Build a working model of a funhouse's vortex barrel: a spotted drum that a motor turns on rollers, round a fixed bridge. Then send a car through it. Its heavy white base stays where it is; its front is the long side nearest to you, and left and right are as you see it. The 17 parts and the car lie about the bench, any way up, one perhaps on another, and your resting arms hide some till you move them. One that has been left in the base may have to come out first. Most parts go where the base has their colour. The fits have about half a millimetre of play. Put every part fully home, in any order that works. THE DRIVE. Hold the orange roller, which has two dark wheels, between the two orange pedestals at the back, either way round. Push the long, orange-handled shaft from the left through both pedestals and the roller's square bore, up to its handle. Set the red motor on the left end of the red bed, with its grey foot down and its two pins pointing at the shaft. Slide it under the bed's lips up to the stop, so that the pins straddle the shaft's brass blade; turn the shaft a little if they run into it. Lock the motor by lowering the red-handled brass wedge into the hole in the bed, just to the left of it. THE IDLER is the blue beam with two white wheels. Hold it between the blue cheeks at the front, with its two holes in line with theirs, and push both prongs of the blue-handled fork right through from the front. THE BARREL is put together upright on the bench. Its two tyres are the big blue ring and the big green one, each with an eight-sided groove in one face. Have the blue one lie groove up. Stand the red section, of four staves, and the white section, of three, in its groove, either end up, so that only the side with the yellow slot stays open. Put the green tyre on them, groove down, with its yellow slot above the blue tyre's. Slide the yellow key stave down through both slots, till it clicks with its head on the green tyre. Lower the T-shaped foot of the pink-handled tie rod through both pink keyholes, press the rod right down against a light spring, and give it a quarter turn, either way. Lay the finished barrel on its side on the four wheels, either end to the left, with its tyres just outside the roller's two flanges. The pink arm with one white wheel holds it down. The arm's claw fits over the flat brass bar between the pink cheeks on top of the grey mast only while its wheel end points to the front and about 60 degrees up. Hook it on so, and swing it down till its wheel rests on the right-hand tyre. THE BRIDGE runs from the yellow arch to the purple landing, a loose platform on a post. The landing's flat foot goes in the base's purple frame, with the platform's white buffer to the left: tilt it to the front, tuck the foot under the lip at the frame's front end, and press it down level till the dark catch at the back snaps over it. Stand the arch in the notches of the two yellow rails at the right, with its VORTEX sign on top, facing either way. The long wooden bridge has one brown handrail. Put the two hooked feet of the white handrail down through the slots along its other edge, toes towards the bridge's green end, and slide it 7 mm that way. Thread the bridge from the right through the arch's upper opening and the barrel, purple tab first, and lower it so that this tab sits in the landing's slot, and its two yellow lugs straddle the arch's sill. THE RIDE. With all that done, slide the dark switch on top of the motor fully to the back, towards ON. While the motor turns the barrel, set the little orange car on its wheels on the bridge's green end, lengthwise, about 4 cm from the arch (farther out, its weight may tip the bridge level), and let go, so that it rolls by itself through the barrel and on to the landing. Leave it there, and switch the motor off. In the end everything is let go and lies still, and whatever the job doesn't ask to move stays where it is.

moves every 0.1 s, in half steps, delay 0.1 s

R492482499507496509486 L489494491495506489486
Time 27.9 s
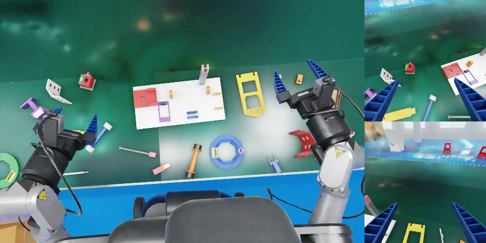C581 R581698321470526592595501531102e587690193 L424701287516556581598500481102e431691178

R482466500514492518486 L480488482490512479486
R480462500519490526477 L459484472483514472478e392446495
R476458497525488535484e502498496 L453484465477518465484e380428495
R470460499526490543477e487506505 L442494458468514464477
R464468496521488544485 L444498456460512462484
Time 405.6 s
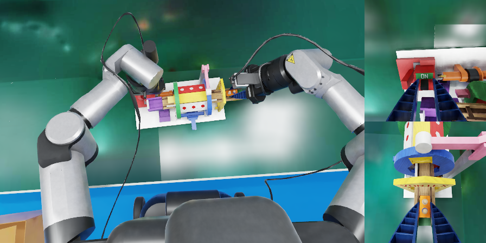C581 R544735310446584494488500599020e604650258 L470749314500600500599500511024e439656263

hold
hold
hold
hold
hold
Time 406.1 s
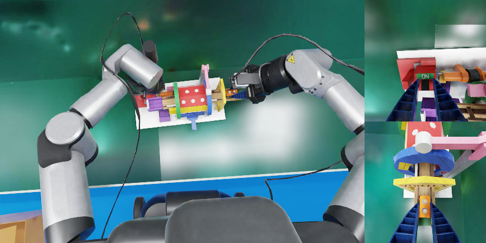C581 R544735310446584494488500599020e604650258 L470749314500600500599500511024e439656263

R500502500
R500504500
R500506500
R500506500
hold
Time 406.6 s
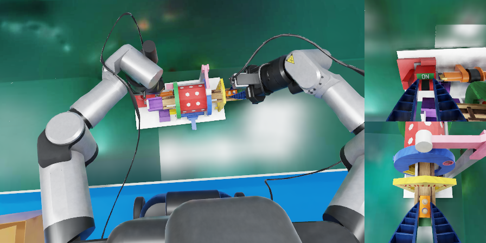C581 R544736310446584494488500599020e604650258 L470749314500600500599500511024e439656263

hold
hold
hold
R500500500500500500516
R500500500500500500516
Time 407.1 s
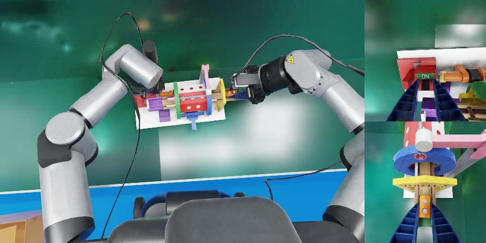C581 R544736310446584494488500599022e604650258 L470749314499600500599500511024e439656263

R500500500500500500510
hold
R508488501
R514478501
R530456505
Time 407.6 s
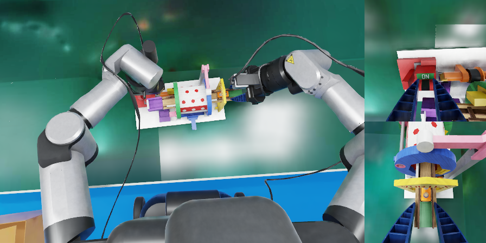C581 R544735309446584493488501599034e605649258 L470749314499600500599500511024e439656263

R541438510
R543434513
R539438512
R525462509
R511484507
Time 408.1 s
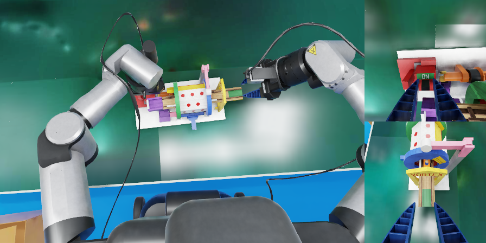C581 R553722311446584493488500599034e609643256 L470749314499600500599500511024e439656263

R504494502
R504496502
R504496502
R504496502
R504494502
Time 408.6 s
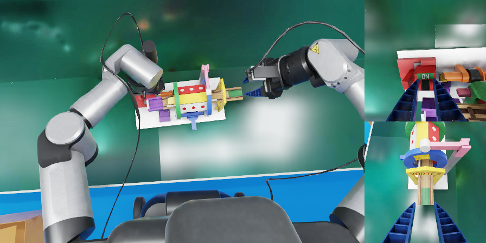C581 R553722311446584493488500599034e610642256 L470749314499600500599500511024e439656263

R504494502
R504496502
R502496502
R502496502
R502496502
